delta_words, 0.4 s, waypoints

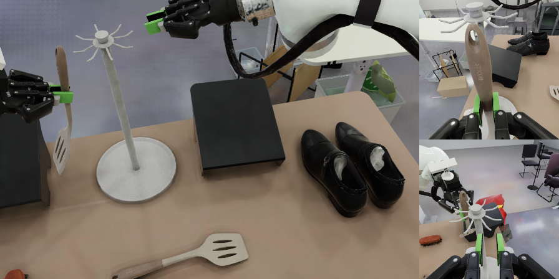R -104 421 637, -95 31 1, 1 0 100, 22. L -280 524 558, 79 39 47, 51 1 -86, 18. Camera 857, 0 76 64, 100 0 0

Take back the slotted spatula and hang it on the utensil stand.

R tipaway 0 close 1 L right 12 down 9 away 8 tipaway 0 close 18
